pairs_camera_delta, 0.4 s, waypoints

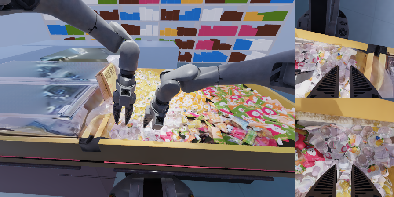R 9 160 677, -21 64 74, -98 -17 -13, 44. L -128 115 589, -19 87 45, -97 -10 -21, 32. Base. Camera 610, 0 -84 -55

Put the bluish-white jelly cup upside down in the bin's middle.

R: position x=-2 y=+4 z=+4 rotation rx=-0.2 ry=+0.0 rz=+0.1 grip=+1 | L: position x=+0 y=+1 z=-1 rotation rx=-0.2 ry=-0.1 rz=-0.1 grip=+1 | base forward=+0 left=+0 turn_left=+0.0
